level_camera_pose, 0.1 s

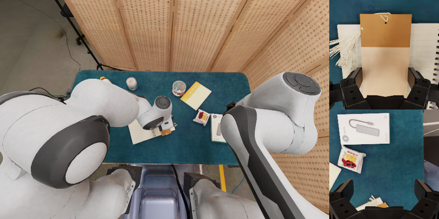R 281 538 144, 0 100 -1, -14 -1 -99, 85. L -1 825 232, 0 100 0, -94 0 -33, 63. Camera 847, 1 93 37, 100 -1 0
R570635286500600499486499401085 L500706308500600500406500467063

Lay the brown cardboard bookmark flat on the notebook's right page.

L500706308500600500406500467029
